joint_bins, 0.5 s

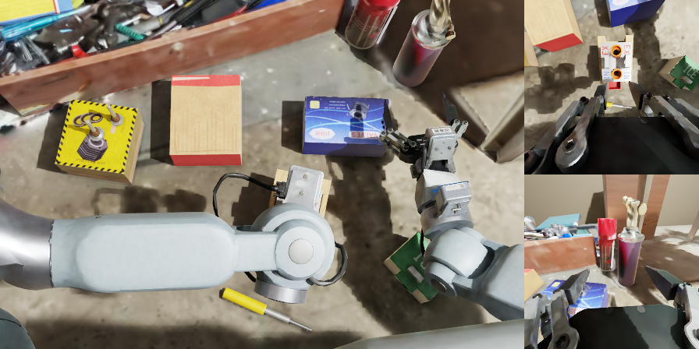R joints -56 50 -35 78 39 33 43, 483 -238 145, 97 -2 -22, -1 -100 2, 96. L joints 11 -61 71 -115 -119 13 -76, 279 -2 181, 22 -8 -97, -34 -94 0, 37. Camera 110 67 1177, 26 -3 -97, -13 -99 0

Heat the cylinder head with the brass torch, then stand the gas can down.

127 151 148 110 123 124 137 244 117 126 139 128 122 120 133 96
